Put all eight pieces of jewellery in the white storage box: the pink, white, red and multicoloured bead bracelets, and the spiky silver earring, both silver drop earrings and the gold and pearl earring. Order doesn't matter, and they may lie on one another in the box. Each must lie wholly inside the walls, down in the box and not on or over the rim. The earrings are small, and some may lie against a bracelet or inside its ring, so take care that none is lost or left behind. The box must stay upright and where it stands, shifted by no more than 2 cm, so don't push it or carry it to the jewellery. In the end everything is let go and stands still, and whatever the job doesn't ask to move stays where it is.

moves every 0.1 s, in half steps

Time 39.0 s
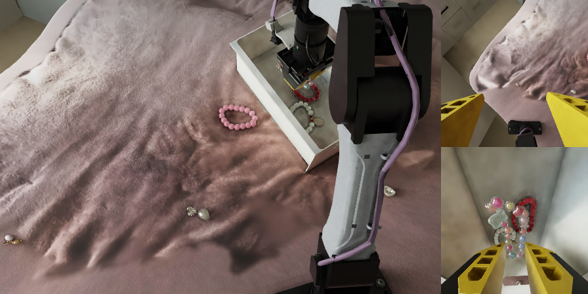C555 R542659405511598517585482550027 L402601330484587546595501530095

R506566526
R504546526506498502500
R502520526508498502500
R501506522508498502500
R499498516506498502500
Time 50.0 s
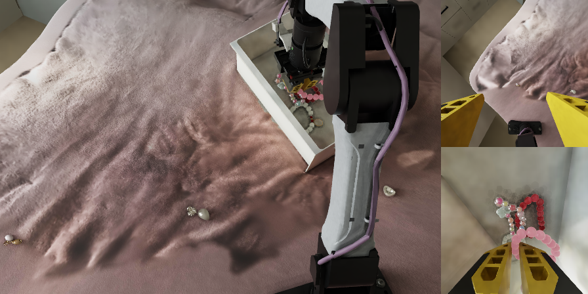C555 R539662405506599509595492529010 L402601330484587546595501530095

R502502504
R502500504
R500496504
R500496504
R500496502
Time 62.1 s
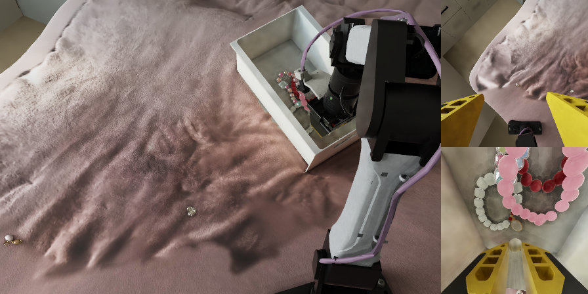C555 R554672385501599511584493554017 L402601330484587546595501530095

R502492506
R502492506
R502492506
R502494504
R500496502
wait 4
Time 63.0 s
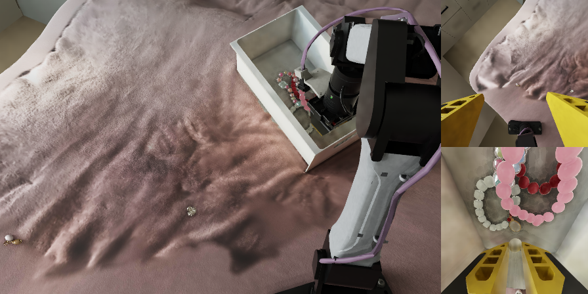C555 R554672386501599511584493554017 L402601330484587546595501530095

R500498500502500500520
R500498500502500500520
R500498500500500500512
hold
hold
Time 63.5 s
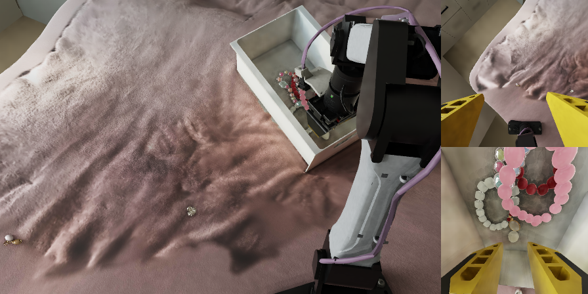C555 R554671386502599512584492554036 L402601330484587546595501530095

hold
R498490492
R497476484496502500500
R494450466492502502500
R491428453488504501500
R479404441488504501500
R470390432486506501500
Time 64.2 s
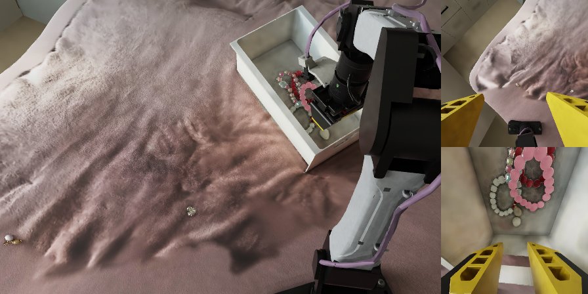C555 R553659382502599511585493553036 L402601330484587546595501530095

R444394421486504503500
R425404416486502505500
R397440408484500507500
R379470407483500509500
R363508414483498511500
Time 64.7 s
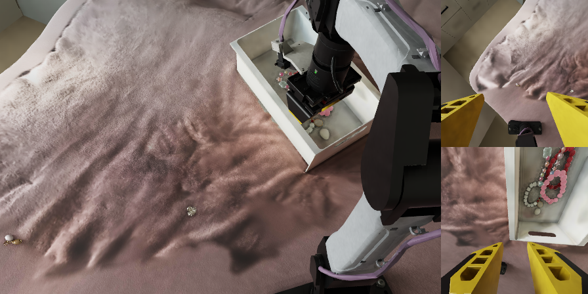C555 R535642369499599511582495557036 L402601330484587546595501530095

R356540418483498513500
R358564420481500513500
R358574426483500513500
R362574432487504511500
R363574436491506510500
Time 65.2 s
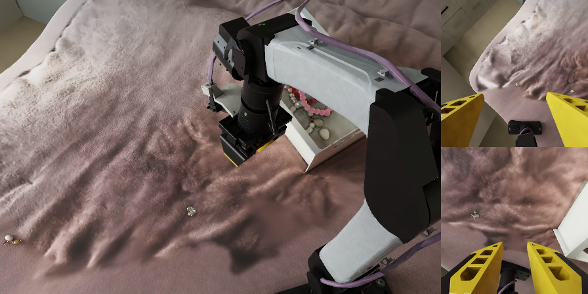C555 R507652353494600501576504565036 L402601330484587546595501530095

R379572441492508508500
R393572446492510504500
R417562451492506500500
R435554452492500498500
R452544459492502498500
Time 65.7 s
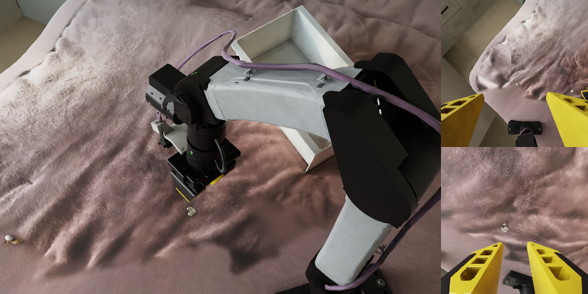C555 R489662343493600499573506568036 L402601330484587546595501530095

R464538468492504498500
R479530479494506498500
R489524485494504498500
R495520488494504498500
R499518488494502498500
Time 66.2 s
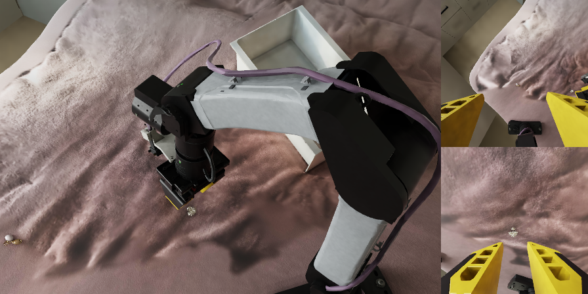C555 R485664341493600499574506567036 L402601330484587546595501530095

R499518488494502498500
R501518486494500498500
R501516488494500498500
R501512490
R498504496
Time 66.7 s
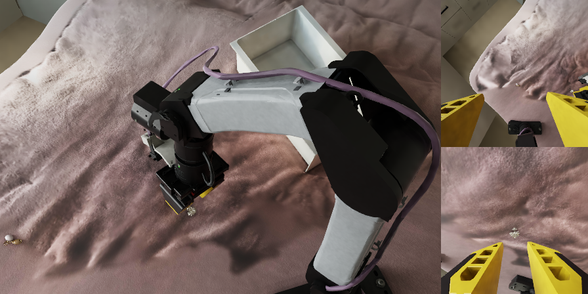C555 R485666340494600496575507566036 L402601330484587546595501530095

R500502498
hold
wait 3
R498512502
R496526502504500500500
R492538504
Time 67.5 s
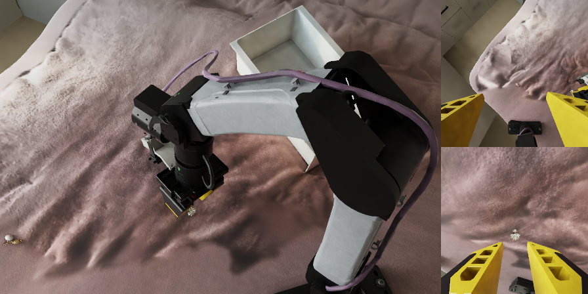C555 R485669339494600496575507566036 L402601330484587546595501530095

R490542503506502500500
R494534506504502500500
R500526502502500498500
R502514504
R502510504
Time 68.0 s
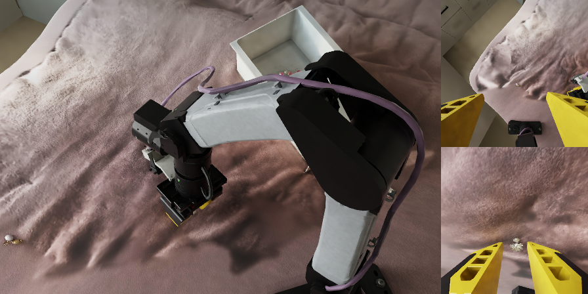C555 R485675338495600495575507566036 L402601330484587546595501530095

R502506504504500498495
R502504504504500498495
R502502504502500498495
R502500504502500498495
R502500504502500498495
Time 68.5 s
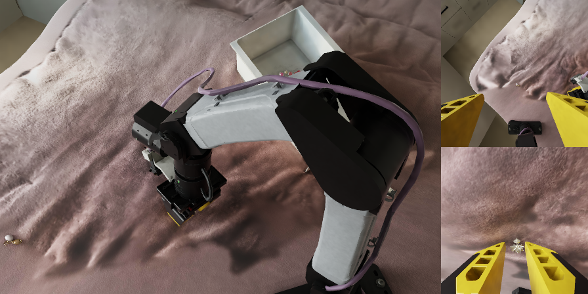C555 R485675338494600495575507566029 L402601330484587546595501530095

R502500504502500498495
R502500504502500498495
R502500504502500498495
R502500504502500500495
R500498502502500500495
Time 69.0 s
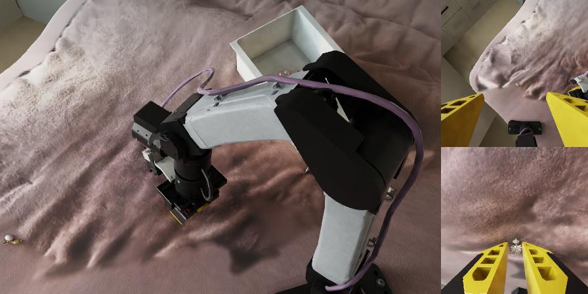C555 R485675338495600496575506566020 L402601330484587546595501530095

R500498502500500500495
R500500502500500500495
R500498502500500500495
R500498500500500500495
R500498500500500500495
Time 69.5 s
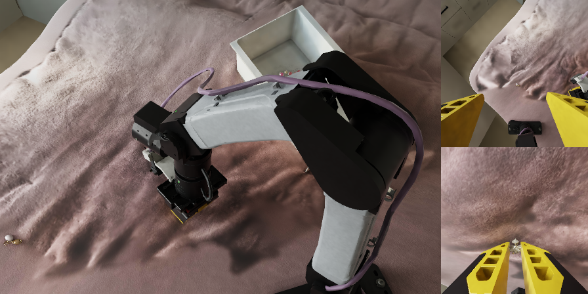C555 R485675338495600496575506566016 L402601330484587546595501530095

R500500500500500500508
hold
R500498500
hold
R500500500
R506486498498500498500
R510470495496500496500
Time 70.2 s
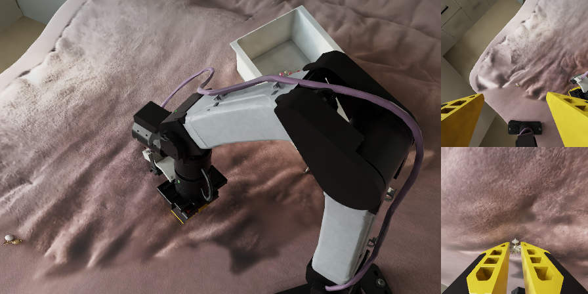C555 R485675338496600496575506566016 L402601330484587546595501530095

R526442496494496494500
R540416496494492492500
R565392512496490494500
R586380529498490496500
R613388549502492494500
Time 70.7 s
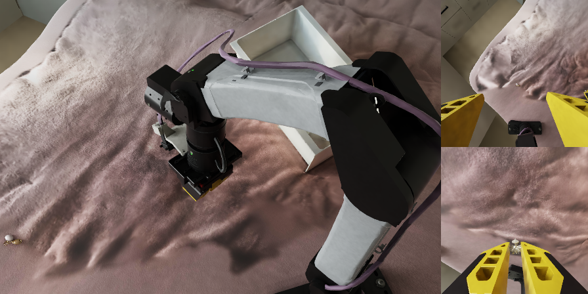C555 R493658343497600496575505566016 L402601330484587546595501530095

R631400556504492494500
R643420562506494492500
R644434566510494495500
R642448580516496497500
R637456592520496497500
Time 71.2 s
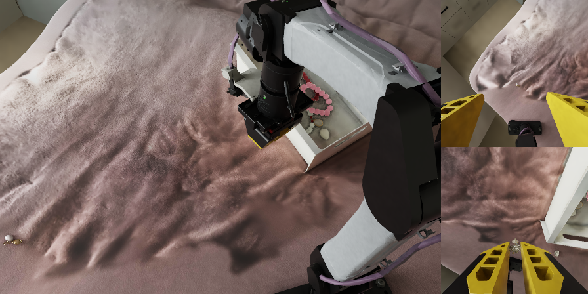C555 R522645360499600503580499559016 L402601330484587546595501530095

R636476602524496497500
R634496610524496497500
R620540609520496497500
R606570612518496497500
R576592599516496499500
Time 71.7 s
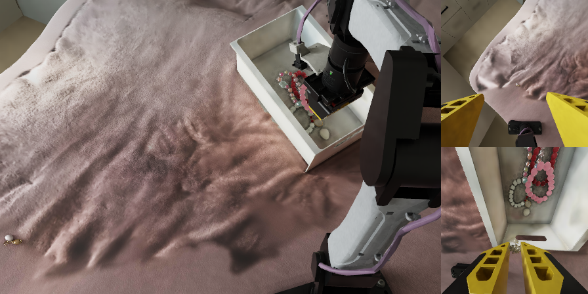C555 R549650378502599512585492552016 L402601330484587546595501530095

R553604581514496499500
R529602548506496500500
R515592525500498502500
R507568518
R505554518
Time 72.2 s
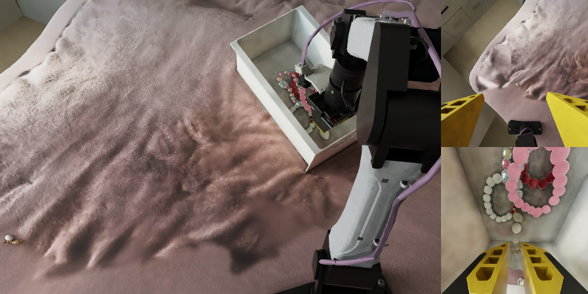C555 R554668384503599510585492553016 L402601330484587546595501530095

R505532516
R503518510
R502510506
R502508500
R500508498
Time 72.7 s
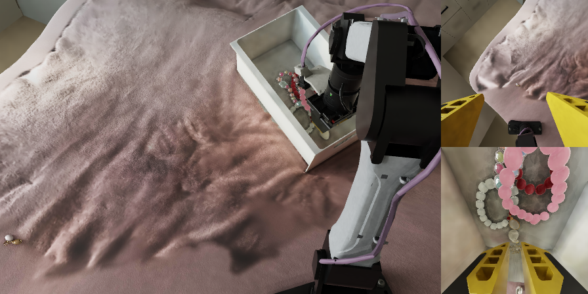C555 R554670386503599512585491552016 L402601330484587546595501530095

R500508496
R500506498
R498504498
hold
R496502500
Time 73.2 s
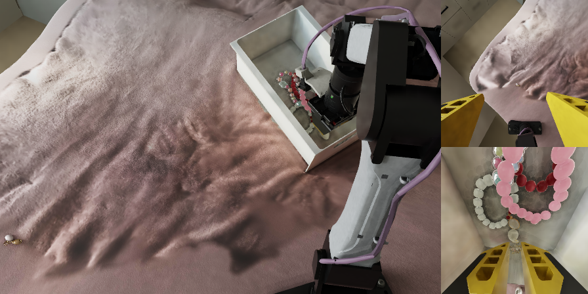C555 R555671386503599512584491553016 L402601330484587546595501530095

hold
hold
hold
hold
hold
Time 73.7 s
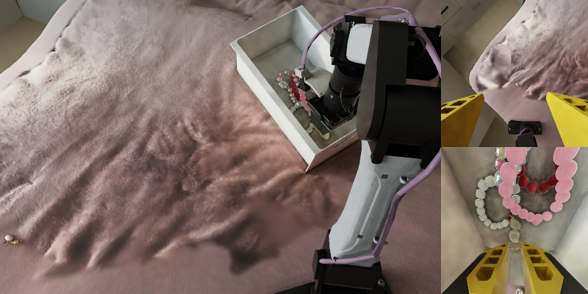C555 R554671386502599512584492553016 L402601330484587546595501530095

R500500500498500500517
R500500500498500500517
R500498500500500500511
R502496504
R502494504
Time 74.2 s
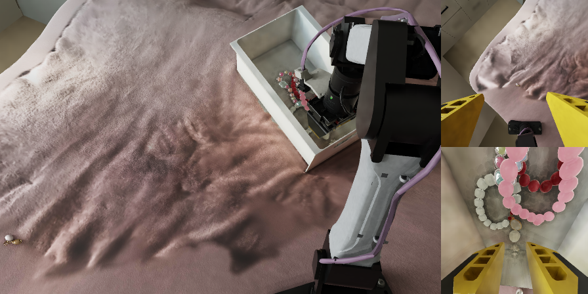C555 R554672386502599511584492553032 L402601330484587546595501530095

R502494504
R498482496500500500500
R499468488498500500500
R494440472494502502500
R491416455490504501500
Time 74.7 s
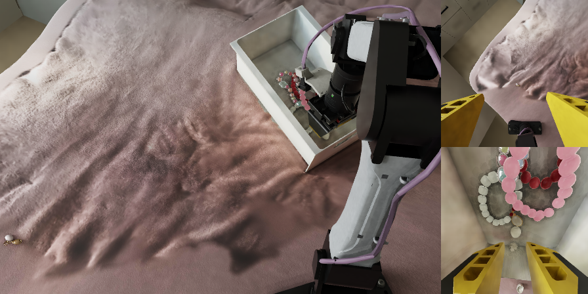C555 R554668384502600509584494553032 L402601330484587546595501530095

R477384447492506500500
R466368438494506500500
R436372430498506502500
R410382425500504502500
R378418429506498506500
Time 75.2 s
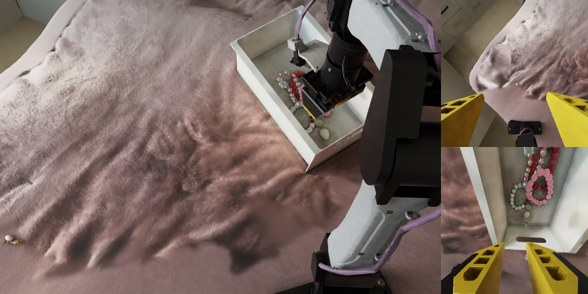C555 R543645376500599513584493554032 L402601330484587546595501530095

R359446440511496511500
R347484443513490515500
R343512443513488517500
R343528445513484519500
R342528453519482521500
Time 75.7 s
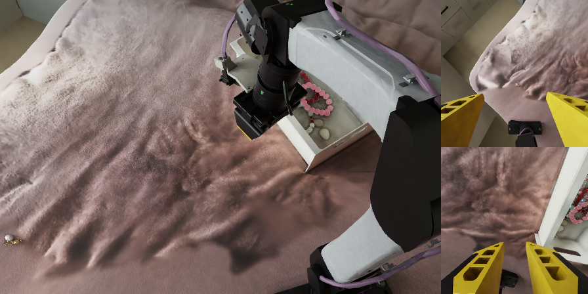C555 R512644363491598517573495568032 L402601330484587546595501530095

R340524459523480523500
R338520461525480525500
R336518463524478527500
R336520463524478527500
R336528461521478523500
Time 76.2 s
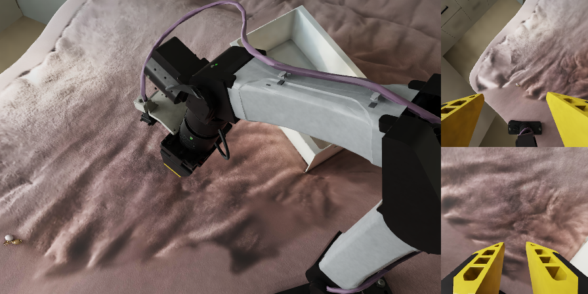C555 R479650350472594522555497584032 L402601330484587546595501530095

R338532461521480521500
R338530461519482521500
R338524463519486521500
R334518464519490521500
R332514462517494521500
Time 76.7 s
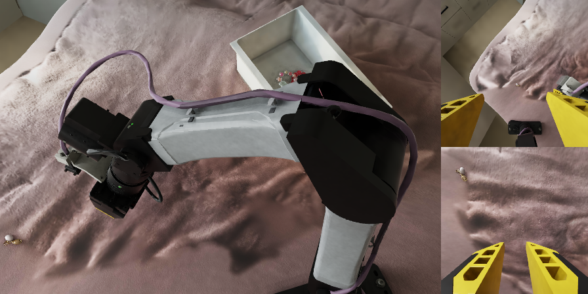C555 R450660337463591520538495592032 L402601330484587546595501530095

R340518459513498515500
R352522457510502507500
R366520462508506504500
R380518465506508502500
R400514468506506504500
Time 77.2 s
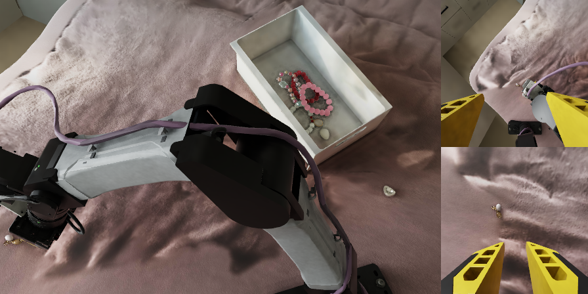C555 R420666327459589520533494594032 L402601330484587546595501530095

R411510473506504504500
R435510478506504502500
R451508485504506502500
R474506493504506500500
R490504497504506500500
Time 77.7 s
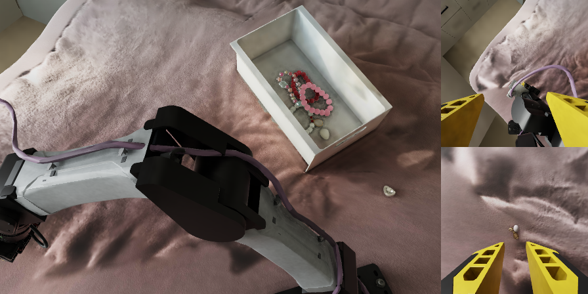C555 R409667323457588520533495594032 L402601330484587546595501530095

R496502500506506500500
R496500502506506500500
R496500502506506500500
R496500500506506500500
R494500500504504502500
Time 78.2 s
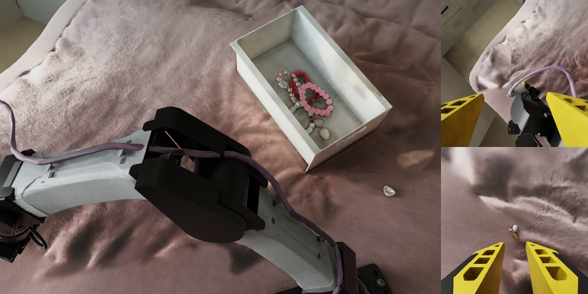C555 R409667323458588522534493594032 L402601330484587546595501530095

R496502500
R496502502
R496500504
R496500502
R496498502
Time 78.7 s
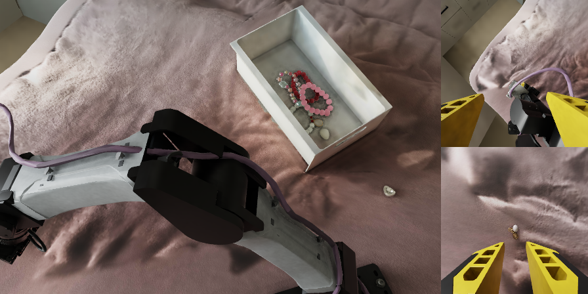C555 R409668324458588523535492593032 L402601330484587546595501530095

R496498500
hold
hold
hold
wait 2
R494514506498512500500
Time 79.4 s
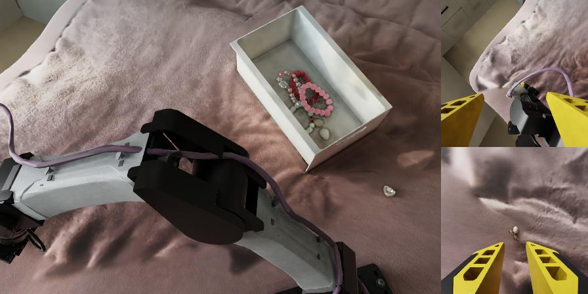C555 R408668324457588523535493593032 L402601330484587546595501530095

R487526509496522500500
R481538515496532502500
R481542515496534502500
R485532511498524500500
R488522505500510500500
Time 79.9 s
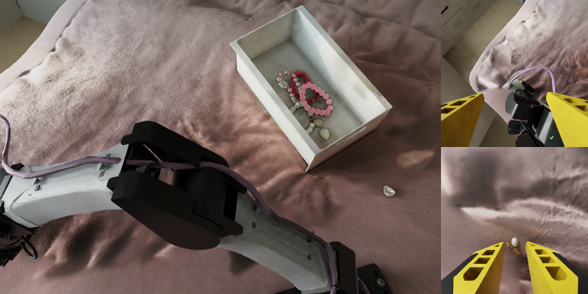C555 R405675326461588527548495587032 L402601330484587546595501530095

R494510504
R498504502
R496500502502502500495
R496502502502500500495
R498500502502500500495
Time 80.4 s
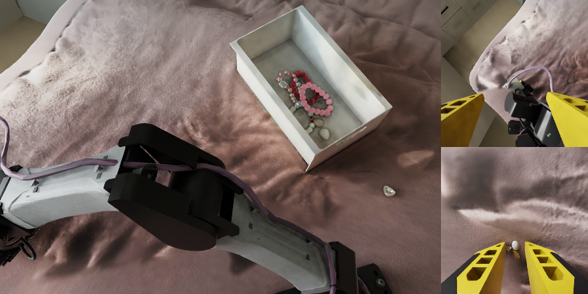C555 R404676326461588527549495587028 L402601330484587546595501530095

R500502500500500500495
R500502500500500500495
R500502500500500500495
R500502500500500498495
R500502500500500498495
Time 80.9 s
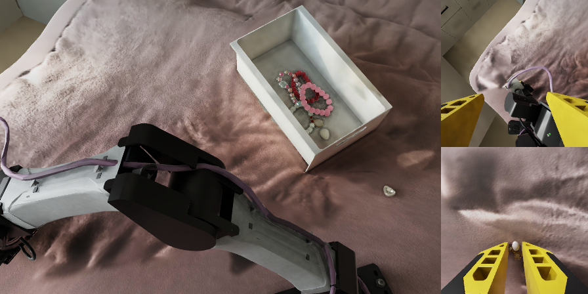C555 R404676326460588527549496587019 L402601330484587546595501530095

R500500500500500498495
R504500500500500498495
R502500500500500498495
R502500500500500500495
R502500500500500500495
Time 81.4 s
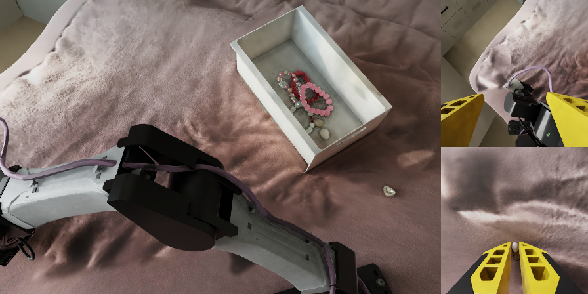C555 R404676326461588527550495587010 L402601330484587546595501530095

R502500500500500500495
R502500500500500500495
R502500500500500500495
R502500500500500500495
R502500500500500500495
R502500500500500500508
hold
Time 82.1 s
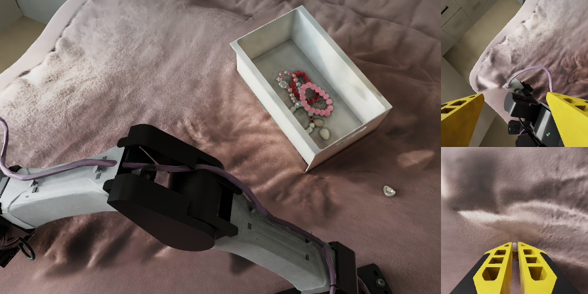C555 R404676326461588527550495587008 L402601330484587546595501530095

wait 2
R506486500
R508472500
R522444507500498502500
R533416512500494506500
R565388526501494514500
R580368539503494522500
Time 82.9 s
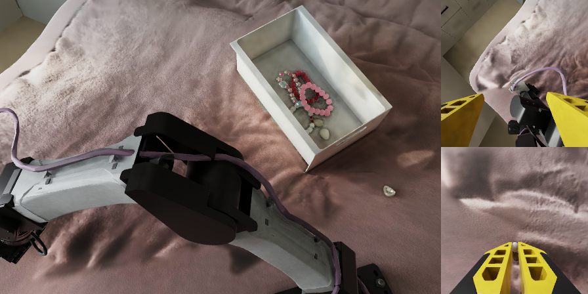C555 R413670327462588527548494587008 L402601330484587546595501530095

R607372554504498526500
R617382561504500530500
R633404556502502526500
R639420552503502522500
R643432550501506516500
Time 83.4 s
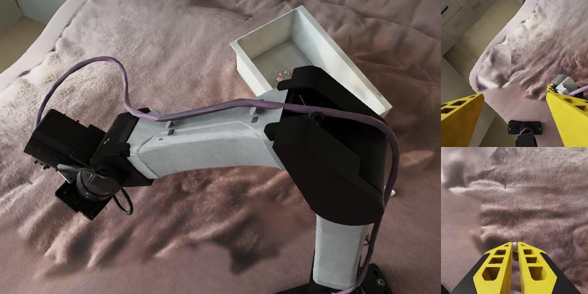C555 R444654339456584531554497584008 L402601330484587546595501530095

R648442547499508510500
R652448545498510504500
R658458541496512498500
R662464537493512488500
R664470534491512481500
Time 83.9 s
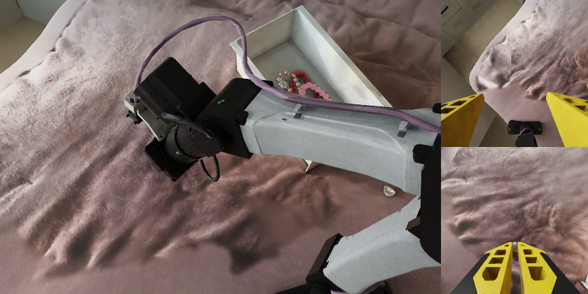C555 R477644351461583539567497574008 L402601330484587546595501530095

R666474532485512475500
R667476528482512469500
R663476529478512467500
R656466533478510469500
R654476541476506471500
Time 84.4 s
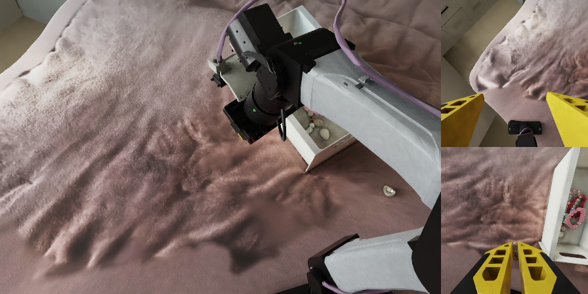C555 R512639363486592537580488559008 L402601330484587546595501530095

R652492545472504470500
R645516558471502476500
R638528572477500483500
R622556577482496491500
R608576580486494497500
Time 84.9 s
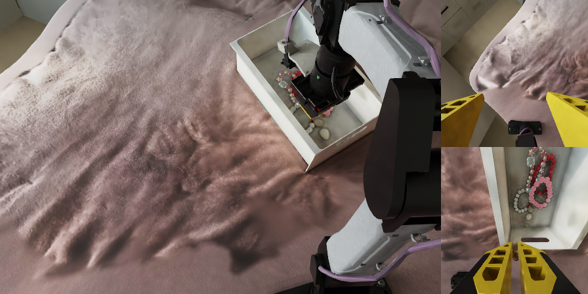C555 R544647376504598520585486551007 L402601330484587546595501530095

R578590573492492502500
R554594571498492504500
R527584550500494506500
R510580527496496508500
R501566514496498508500
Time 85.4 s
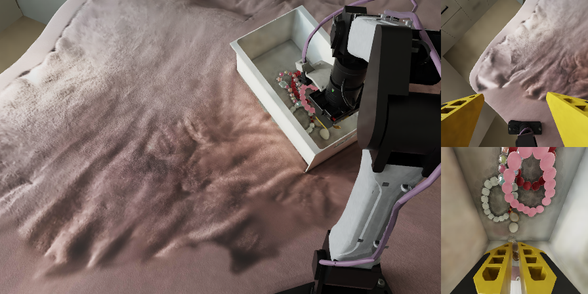C555 R554667385505599512585489552007 L402601330484587546595501530095

R497552514498498508500
R497528514502498508500
R495512510502498508500
R496502504502498508500
R494502500500498508500
